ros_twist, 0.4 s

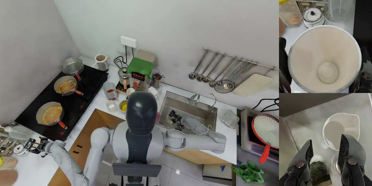R 305 -368 -4, 43 41 -80, 77 -63 9, 40. L -41 796 231, 13 93 -35, 98 -16 -7, 94. Camera -168 8 1314, 50 -1 -86, 3 -100 3

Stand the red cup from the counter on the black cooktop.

right_twist: {linear: {x: 0.000, y: 0.000, z: 0.000}, angular: {x: 0.00, y: 0.00, z: 0.00}}
right_gripper: {position: 0.041}
left_twist: {linear: {x: 0.176, y: -0.048, z: 0.117}, angular: {x: 0.00, y: 0.00, z: -0.04}}
left_gripper: {position: 0.092}
